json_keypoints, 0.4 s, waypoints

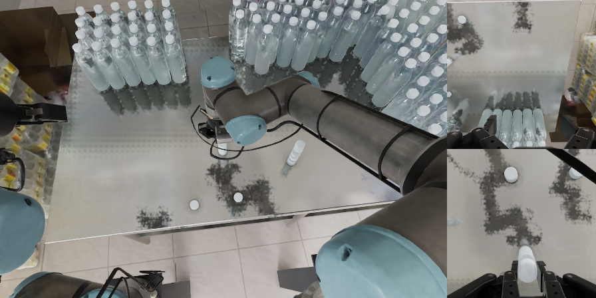R 445 3 107, 0 0 -100, 0 100 0, 28. L 373 363 413, 47 0 -88, 1 100 0, 87. Camera 55 27 866, 42 -3 -91, -11 -99 -2
{"right": {"points": [444.7, 2.9, 226.9, 444.6, -21.2, 107.0, 444.5, 26.6, 106.9]}, "left": {"points": [317.3, 363.2, 519.5, 373.8, 416.4, 413.5, 372.8, 309.4, 413.2]}}

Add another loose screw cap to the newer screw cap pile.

{"right": {"points": [446.1, 3.7, 204.6, 445.7, -14.1, 84.6, 445.7, 20.9, 84.6]}}
